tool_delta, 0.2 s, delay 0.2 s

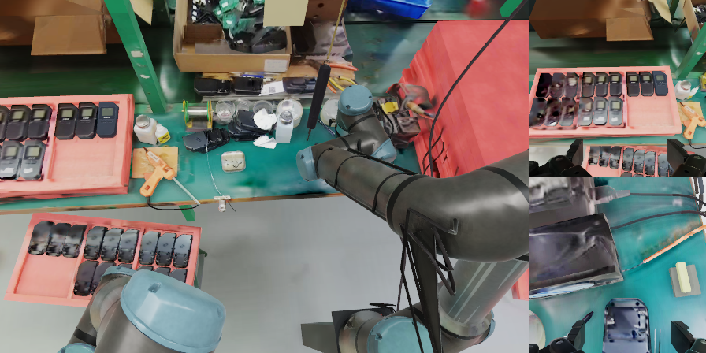R 301 989 497, 18 98 6, -7 8 -99, 87. L -561 554 258, -6 88 47, 100 3 8, 88. Camera 1035, 5 92 38, 100 -5 0

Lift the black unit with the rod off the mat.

R499501510500500500480
